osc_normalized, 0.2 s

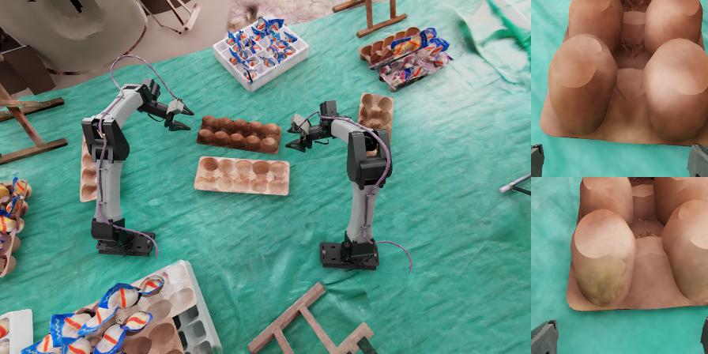R 441 -181 57, 5 86 -50, 99 -10 -9, 70. L 506 250 59, -1 -84 -55, -100 2 0, 70. Camera -67 -127 888, 37 4 -93, 6 -100 -2

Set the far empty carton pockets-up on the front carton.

[-0.001, -0.002, -0.003, -0.006, 0.000, 0.007, -0.57, 0.000, 0.000, 0.000, -0.006, 0.004, 0.004, -0.57]
